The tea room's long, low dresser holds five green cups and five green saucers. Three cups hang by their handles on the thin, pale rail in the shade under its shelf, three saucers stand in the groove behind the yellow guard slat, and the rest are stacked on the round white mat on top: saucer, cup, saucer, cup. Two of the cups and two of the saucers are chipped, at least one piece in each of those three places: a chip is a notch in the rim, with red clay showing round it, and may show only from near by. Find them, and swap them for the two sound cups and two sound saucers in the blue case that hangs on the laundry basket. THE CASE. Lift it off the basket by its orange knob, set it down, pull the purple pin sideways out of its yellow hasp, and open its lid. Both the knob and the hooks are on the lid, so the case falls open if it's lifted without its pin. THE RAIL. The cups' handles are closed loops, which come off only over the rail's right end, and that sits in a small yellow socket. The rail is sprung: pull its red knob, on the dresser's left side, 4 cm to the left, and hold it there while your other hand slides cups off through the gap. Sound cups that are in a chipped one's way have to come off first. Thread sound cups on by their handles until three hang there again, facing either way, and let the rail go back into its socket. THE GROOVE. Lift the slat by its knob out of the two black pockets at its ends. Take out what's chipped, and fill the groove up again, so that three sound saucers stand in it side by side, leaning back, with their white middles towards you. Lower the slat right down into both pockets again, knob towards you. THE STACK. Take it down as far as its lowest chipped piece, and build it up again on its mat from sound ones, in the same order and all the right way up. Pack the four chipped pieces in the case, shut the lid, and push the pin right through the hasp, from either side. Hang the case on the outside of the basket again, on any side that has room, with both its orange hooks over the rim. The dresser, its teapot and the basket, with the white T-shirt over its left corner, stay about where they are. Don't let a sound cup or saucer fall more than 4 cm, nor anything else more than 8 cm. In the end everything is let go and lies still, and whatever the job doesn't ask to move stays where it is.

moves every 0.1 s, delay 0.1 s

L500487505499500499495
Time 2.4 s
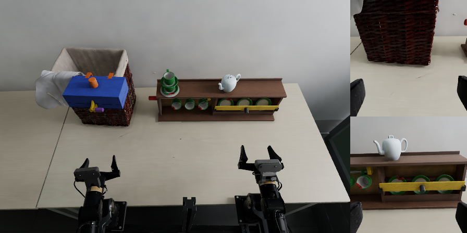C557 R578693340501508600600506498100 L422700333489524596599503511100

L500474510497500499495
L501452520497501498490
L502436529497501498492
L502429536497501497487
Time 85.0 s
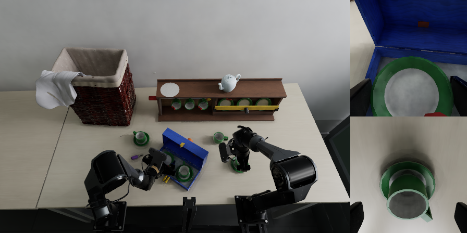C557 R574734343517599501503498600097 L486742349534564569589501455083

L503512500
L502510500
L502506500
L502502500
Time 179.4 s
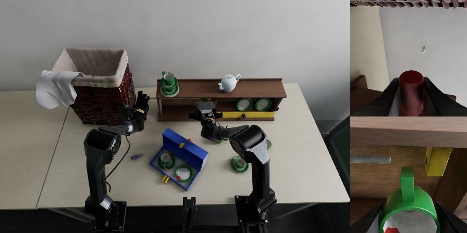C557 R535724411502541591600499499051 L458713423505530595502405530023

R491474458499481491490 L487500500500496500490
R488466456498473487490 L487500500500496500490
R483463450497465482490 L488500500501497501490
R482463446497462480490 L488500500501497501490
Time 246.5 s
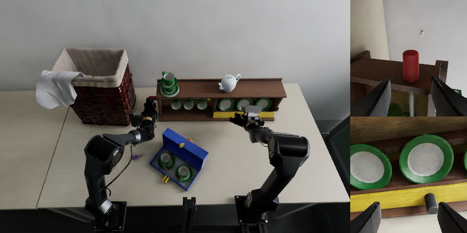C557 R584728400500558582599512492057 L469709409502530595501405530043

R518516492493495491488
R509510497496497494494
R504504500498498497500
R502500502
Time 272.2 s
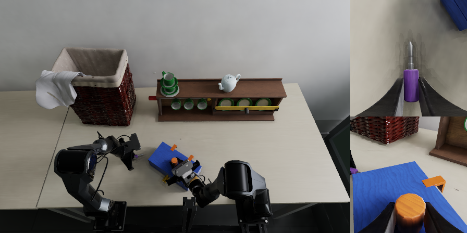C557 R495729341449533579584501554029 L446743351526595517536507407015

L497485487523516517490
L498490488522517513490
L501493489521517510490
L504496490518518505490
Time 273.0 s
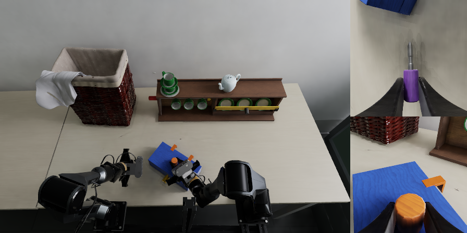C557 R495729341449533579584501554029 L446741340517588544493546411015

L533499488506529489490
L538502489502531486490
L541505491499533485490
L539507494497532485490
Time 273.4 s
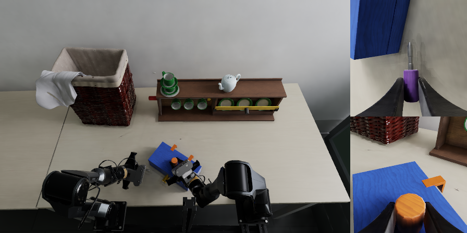C557 R495729341449533579584501554029 L456742336541583539471552420015

L537507498498531485490
L529506500499525487490
L524505499500521489490
L519501496500513493490
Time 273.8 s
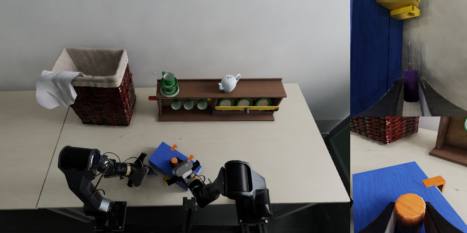C557 R495729341449533579584501554029 L467746335562576519454554430015

L517499493501507496490
L511498495501503497490
L507498498
L503498499
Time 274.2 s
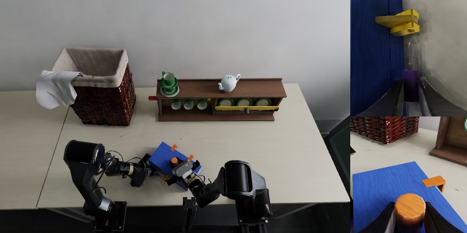C557 R495729341449533579584501554029 L471746334566574514451557434015

L502498499
L502498499
L502498499
L502499499
hold
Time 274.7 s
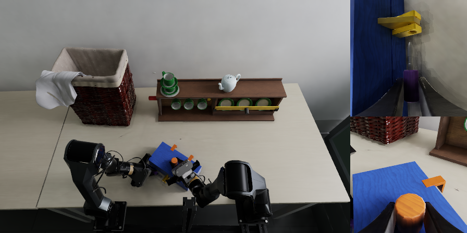C557 R495729341449533579584501554029 L472746334567573514451558434015

hold
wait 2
L500499497
L501499495
L501498495
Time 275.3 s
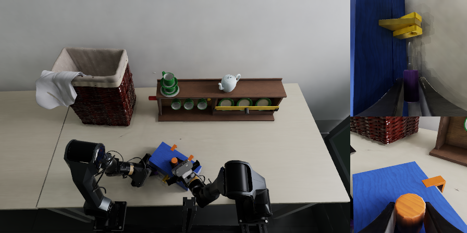C557 R495729341449533579584501554029 L472746334567573514452558434015

L502497496
L501497499
L501497501
L500497502
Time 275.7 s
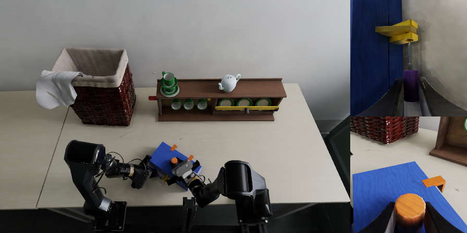C557 R495729341449533579584501554029 L473746332567573513452557433015

L500497502
L500498502
hold
hold
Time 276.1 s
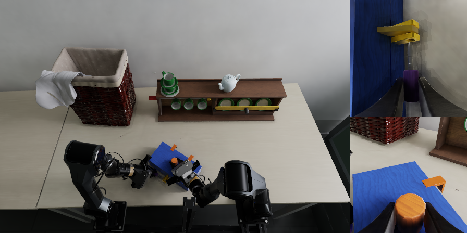C557 R495729341449533579584501554029 L473745332567573514452557434015

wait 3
L501500499
L503500498
L504500496
L504501496
L504501496
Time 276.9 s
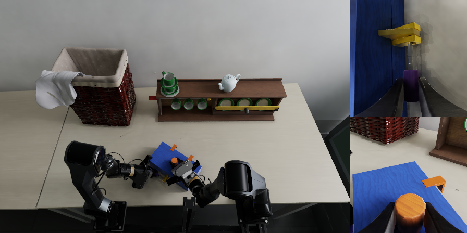C557 R495729341449533579584501554029 L474745332567572514452558434015

L504500496
L503500496
L502500496
L502500497
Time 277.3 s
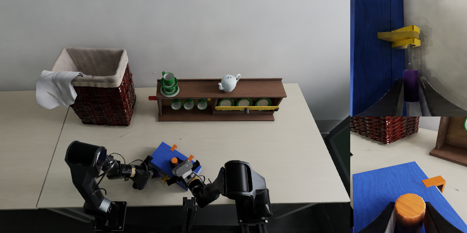C557 R495729341449533579584501554029 L474745331567573515452558434015

L502499498
L502499498
L501499498
L501499499
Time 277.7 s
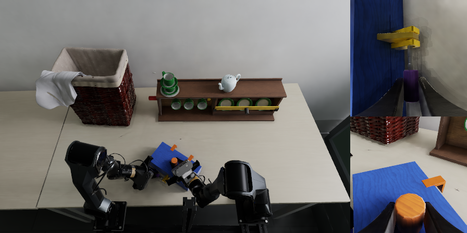C557 R495729341449533579584501554029 L474745331567573515452558434015

hold
L505500497
L508500494
L510500493
L510499493
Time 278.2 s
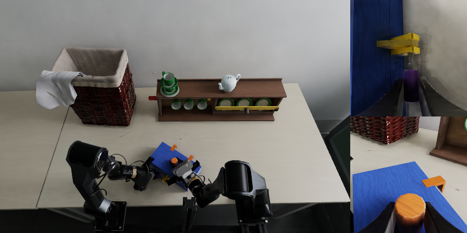C557 R495729341449533579584502554029 L476745329567573514451557434015

L509499494
L509500494
L509500495
L508500495
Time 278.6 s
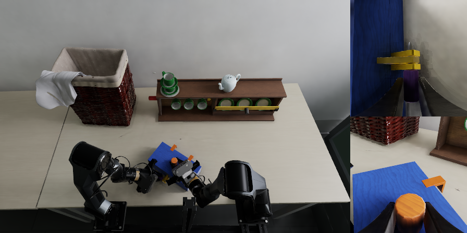C557 R495729341449533579584501554029 L479745327567573514452557434015

L507499496
L505499497
L505499497501503499490
L505499496501503499490
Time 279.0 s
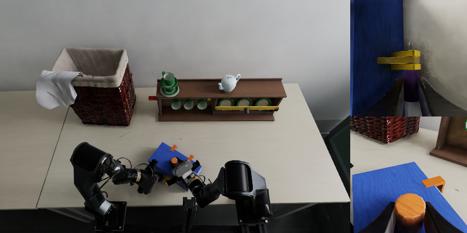C557 R495729341449534579584500554029 L480746327566574516453557432015

L504499496500503499490
L504499496500503499490
L504499496500504499490
L504499495500503499490
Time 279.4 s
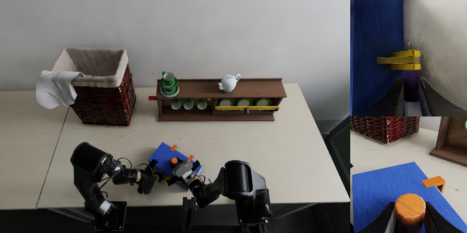C557 R495729341449534579584500554029 L480746327566574516453557432015

L504499496500503499490
L504499496500503499490
L504499496500503499490
L503499496500503499490
L503499496500503499490
R500499500500500500524 L504499496500503499524
R499499500500500500524 L504499496500503499524
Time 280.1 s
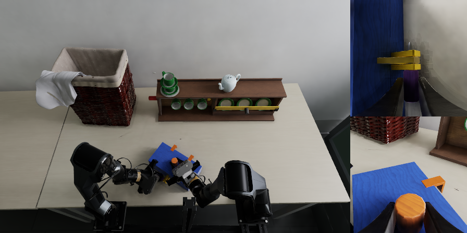C557 R495728341449533579584501554033 L480746326566573515453557433019

R500502499500499498515 L501500498500501500516
R503510497498499495500 L496502503
R504511497498499495500 L496503503
R504510497498499495500 L496503503
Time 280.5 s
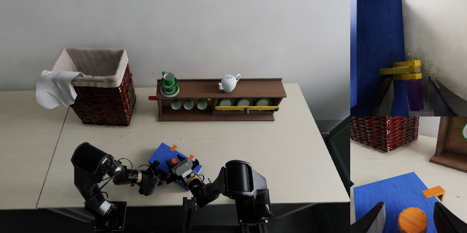C557 R494726342449530580585503553051 L482745325568572513451558435038

R504509497498499496500 L496503503
R510504488499499497500 L487493501
R515497478 L480483500
R519490471499500499500 L474475496
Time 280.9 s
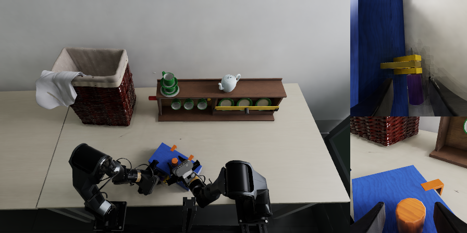C557 R496728340449533579584501554051 L480743326567572515453558434038

R522485470 L472474491499500501500
R527484484494501501500 L486475490497494497500
R532485499489500501500 L501475493495487493500
R541488515484500501500 L516472500492479487500
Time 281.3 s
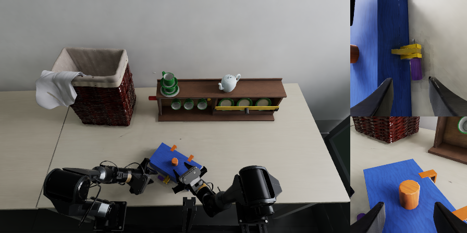C557 R503723332448536578584504554051 L474734324568571517456559432038

R548491523481500501500 L524469505490473483500
R550495524482501501500 L525472508489473483510
R548498522484501501500 L521476510488474483510
R547500519485503500500 L516482509489477485505
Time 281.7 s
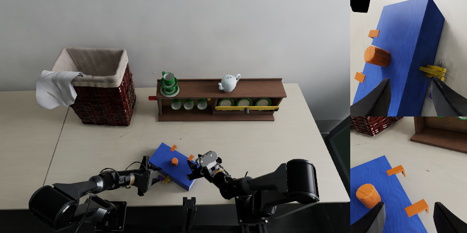C557 R519719340450550571586517549051 L481725325573562529485556419045

R547499518486505499500 L515484509490479486500
R549498516486508497500 L512487508491481487500
R551496515486510496500 L511488507492483488500
R554489515485512494500 L510489507493484488500
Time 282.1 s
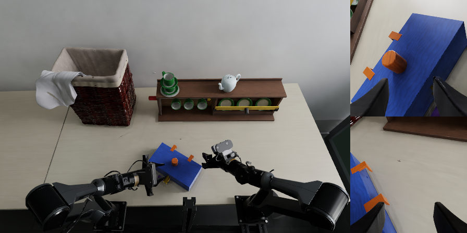C557 R537720346457563565590524537051 L485721327574555540513546412047

R558485514485514492500 L509491506493484488500
R566482512482518489500 L508493507493483488508
R573480510481520487500 L507494507493483488508
R574478508481521487500 L506496507493482489500
